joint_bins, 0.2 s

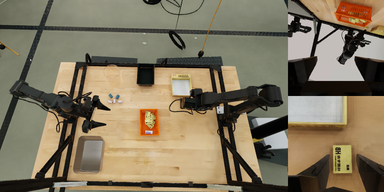R joints -6 78 35 -44 26 81, 95 -273 34, 45 0 -89, 3 -100 2, 32. L joints -20 20 14 -6 -11 -17, -57 211 200, -15 -97 -21, 96 -10 -25, 80. Camera -295 25 1009, 40 0 -92, 2 -100 0

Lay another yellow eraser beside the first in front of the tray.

129 131 133 126 128 125 103 128 128 128 128 128 128 255
